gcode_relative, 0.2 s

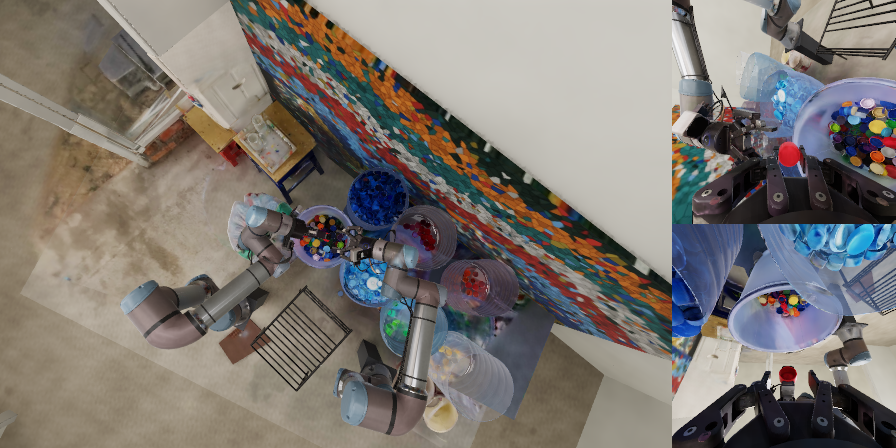R 518 75 358, -17 86 -48, -98 -19 1, 61. L 511 121 351, 16 -80 -58, -12 57 -82, 34. Camera 476 56 1569, 8 4 -100, 43 -90 0

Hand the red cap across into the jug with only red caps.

T1 G91 G1 X0.5 Y2.3 Z-0.6 A0.3 B-0.4 C0.2 S60.8
T2 G91 G1 X0.0 Y0.0 Z0.0 A0.0 B0.0 C0.0 S0.2
